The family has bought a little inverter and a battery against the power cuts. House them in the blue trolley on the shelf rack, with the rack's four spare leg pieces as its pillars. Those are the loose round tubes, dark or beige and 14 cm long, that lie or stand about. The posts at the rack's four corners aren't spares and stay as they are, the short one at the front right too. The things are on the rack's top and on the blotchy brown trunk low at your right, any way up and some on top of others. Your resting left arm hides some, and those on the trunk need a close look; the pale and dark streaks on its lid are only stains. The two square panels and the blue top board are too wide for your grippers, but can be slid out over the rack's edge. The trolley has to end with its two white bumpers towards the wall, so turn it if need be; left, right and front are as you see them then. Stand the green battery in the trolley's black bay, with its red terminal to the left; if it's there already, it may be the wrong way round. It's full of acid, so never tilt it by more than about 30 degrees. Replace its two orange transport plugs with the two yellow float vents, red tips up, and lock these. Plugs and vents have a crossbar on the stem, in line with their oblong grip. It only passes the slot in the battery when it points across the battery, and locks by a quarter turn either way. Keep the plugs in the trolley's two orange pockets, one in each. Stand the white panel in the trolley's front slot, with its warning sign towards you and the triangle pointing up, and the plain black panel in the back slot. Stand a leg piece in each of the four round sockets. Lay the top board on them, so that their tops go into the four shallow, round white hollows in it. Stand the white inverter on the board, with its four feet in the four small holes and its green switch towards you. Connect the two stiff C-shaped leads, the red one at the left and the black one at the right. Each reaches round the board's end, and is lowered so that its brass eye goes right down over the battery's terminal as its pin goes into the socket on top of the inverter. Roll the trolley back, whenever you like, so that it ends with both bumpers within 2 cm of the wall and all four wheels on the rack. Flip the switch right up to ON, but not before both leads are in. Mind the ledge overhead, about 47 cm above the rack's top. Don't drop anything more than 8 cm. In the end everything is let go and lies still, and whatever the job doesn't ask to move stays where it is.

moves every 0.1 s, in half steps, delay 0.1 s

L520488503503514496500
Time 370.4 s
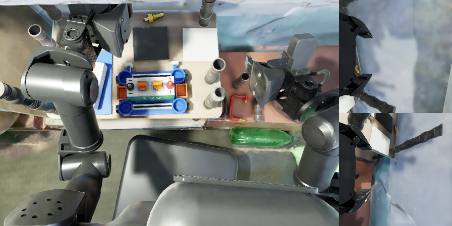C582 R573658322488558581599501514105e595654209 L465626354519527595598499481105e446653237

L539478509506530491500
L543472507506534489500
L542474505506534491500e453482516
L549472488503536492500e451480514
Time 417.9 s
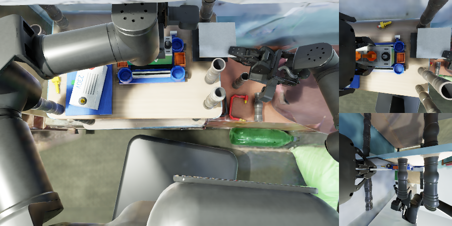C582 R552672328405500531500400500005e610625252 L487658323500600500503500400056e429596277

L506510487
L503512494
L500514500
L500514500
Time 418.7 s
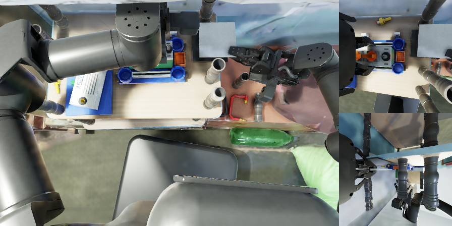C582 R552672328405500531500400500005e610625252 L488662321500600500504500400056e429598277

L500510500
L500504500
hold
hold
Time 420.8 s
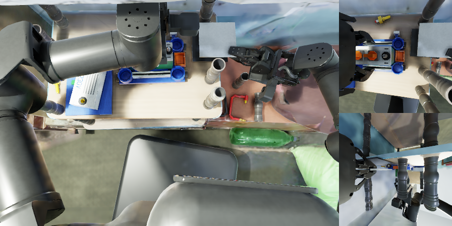C582 R552672328405500531500400500005e610625252 L488660321501600499504499400075e429597277

L498442502
L498464502
L497486504
hold
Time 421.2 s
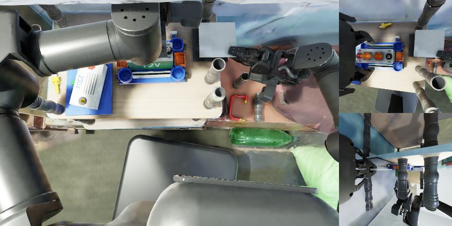C582 R552672328405500531500400500005e611624251 L488653321501600500504500400075e427592277

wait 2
R496452489505490495497 L450502494511506508500
R491406480510478488497 L405502488520514514500
R491372478516474489497 L386504481524516516500
R488368478516474490497 L392504478524518514500
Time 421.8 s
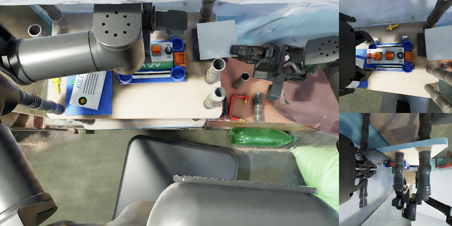C582 R551658324402506520494400496005e617619250 L472653320493599512497512401075e415591269

R483376467514476490497 L393506476522522512500
R480380464514480490497 L391508476521522510500
R471396444513490494497 L405514472514524498460
R463410429512500498497 L420518468508528487460
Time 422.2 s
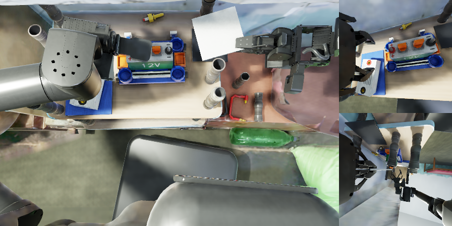C582 R546635317401511509488402486005e625612246 L451655316492596527481525405066e397589251

R466458423506506499497 L452514472504520474462
R469490432502508500497 L480508476504510466481
R470504436500508500497 L502502486502502464492
R468500438500510502497 L508500489500496464500
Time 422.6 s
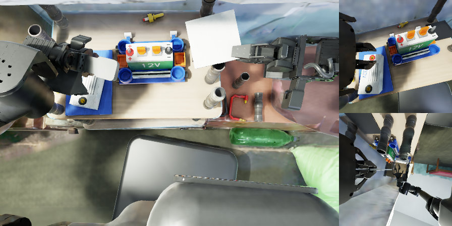C582 R540629305402510516487402483005e634609232 L445657310516594529478532408029e386588231

R452502421498510498497 L523492498500492464500
R438506400497508495497e533468435 L526488502496488465500
R428512386497506495497 L537482508493486466500
R427524388495506493497 L538478515491484468500
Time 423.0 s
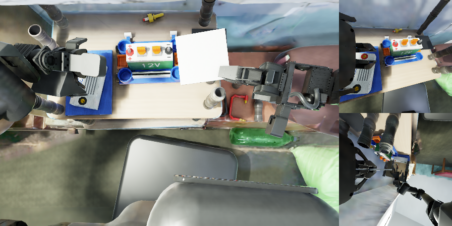C582 R530629290404513525483403484005e640607220 L452655310538588528494533406028e384587226

R434550398494516501497 L546474518489486468500
R442570411493526507497 L549472522487486467500
R450590421488530510497 L551472523487484469500
R457590432489534514497 L551470525487484471500
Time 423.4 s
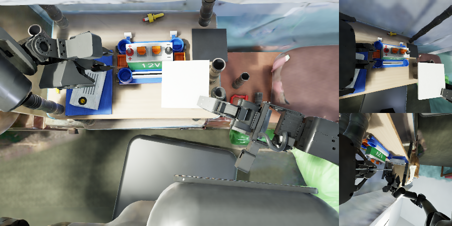C582 R519641275410512541482402488005e640611210 L462650312555580525511522403028e385587230

R464590447489536516497 L553468525485484471500
R466588452489534516497 L552468527485484469500
R471588465489534514497 L547472524488486474500
R475586469491534515497 L539480521489488480500
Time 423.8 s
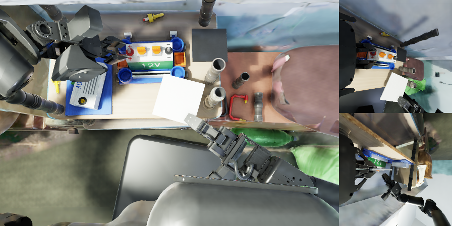C582 R513658268422504563490401495005e630627199 L472644317568569523525508404028e387588235

R478578476494530513497 L530486513490492484500
R479574478494528511497 L520490512494494489500
R482568485494526509497 L509494508497498495500
R482566485494524509497 L504498503
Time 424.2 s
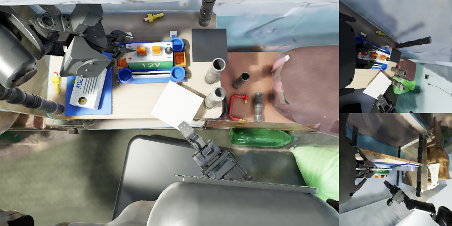C582 R510671265437500577498400499005e618640190 L477642319573564523529500404028e388588238

R489550490497514506497
R493538493
R500526500
R500518500
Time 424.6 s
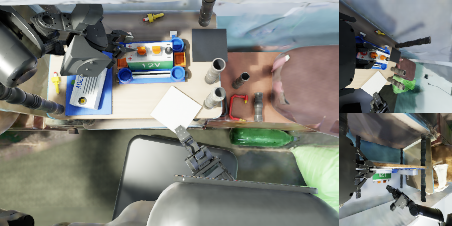C582 R509680264442500581501400501005e611644186 L477642319573564522529500404028e388589239

R500506502
hold
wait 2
R498500502500500500519
R500500502500500500519
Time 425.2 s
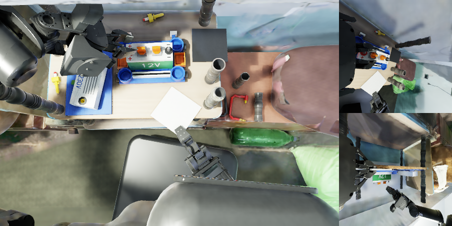C582 R509681264442500581501400500007e610645186 L477642319573564523529500404028e388589239

R500500502500500500515
hold
hold
hold
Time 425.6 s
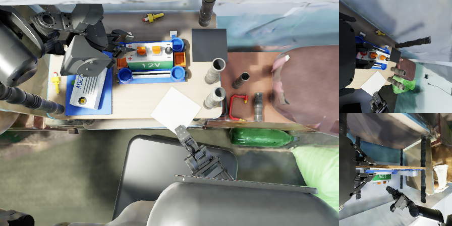C582 R509680264442500581501400500022e612644187 L477642319573564523529500404028e388589239

hold
R498502498500484500500
R498500498500470500500
R505496505502466498500
R503492507504466499500
R503494505504464499500
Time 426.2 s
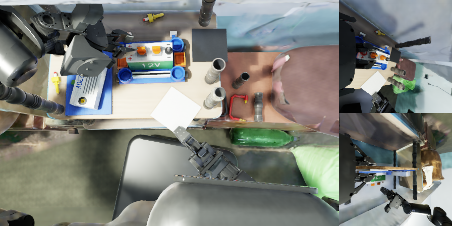C582 R507681262424500565501400501022e618640195 L477642319573564523529500404028e388589239

R503496505504464501500
R505498507502464498500
R505498507502466498500
R505498509504466499500
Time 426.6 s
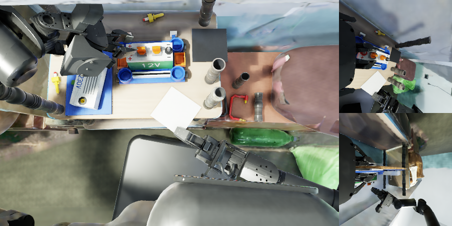C582 R507681262410500543501400501022e623636205 L477642319573564523529500404028e388589239

R503500507502464498500
R503500507502464498500
R503500507502466498500
R503500507502480500500
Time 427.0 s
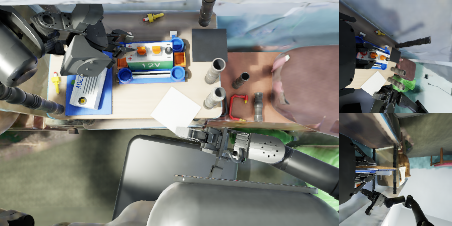C582 R507681261402500519500400501022e624634215 L477642319573564523529500404028e388589239

R501498508
hold
R499500496
hold
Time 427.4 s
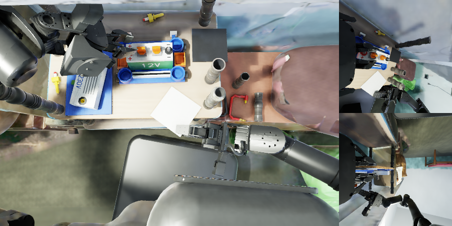C582 R508681263401500516500400500022e624634218 L477642319573564523529500404028e388589239

hold
hold
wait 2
R500500500500500500478
R500500500500500500478
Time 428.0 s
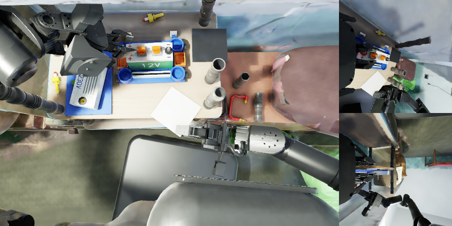C582 R508681262401500516500400500013e624634218 L477642319573564523529500404028e388589239

R500500500500500500488
hold
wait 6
R490500500500518500497
R480498501500534500497
